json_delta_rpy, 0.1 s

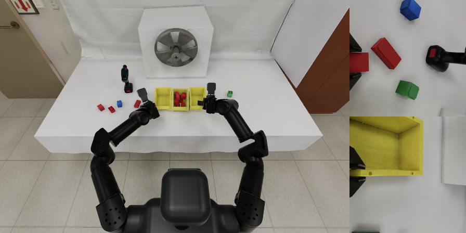R 714 -201 69, 77 -3 -64, -4 -100 0, 10. L 698 235 34, 67 42 -62, 53 -85 0, 31. Camera -94 18 923, 62 0 -78, -1 -100 -1

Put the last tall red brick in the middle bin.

{"right": {"grip": 0.00}, "left": {"position": {"x": -0.1, "y": 0.1, "z": 7.8}, "grip": 0.00}}
